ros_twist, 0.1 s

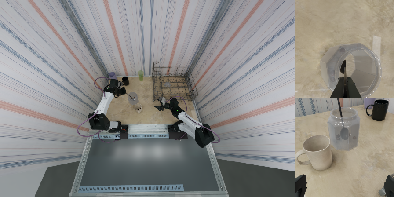R 220 -87 178, 42 86 -28, 90 -44 -1, 80. L 337 236 210, 51 -28 -82, 9 -92 37, 3. Camera -167 -2 954, 49 0 -87, -1 -100 -1

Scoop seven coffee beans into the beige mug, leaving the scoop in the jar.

right_twist: {linear: {x: 0.000, y: 0.000, z: 0.000}, angular: {x: 0.00, y: 0.00, z: 0.00}}
right_gripper: {position: 0.080}
left_twist: {linear: {x: 0.000, y: 0.000, z: 0.000}, angular: {x: 0.00, y: 0.00, z: 0.00}}
left_gripper: {position: 0.000}
